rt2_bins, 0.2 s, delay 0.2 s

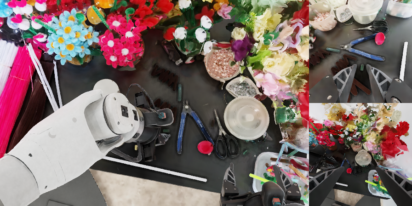R 241 -187 170, 79 15 -60, 15 -99 -5, 82. L 321 -2 19, 17 -47 -87, -95 -33 -1, 25. Camera 108 -21 1059, 25 5 -97, 18 -98 0

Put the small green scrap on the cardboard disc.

0 128 128 128 128 128 128 0 128 127 128 128 128 128 255
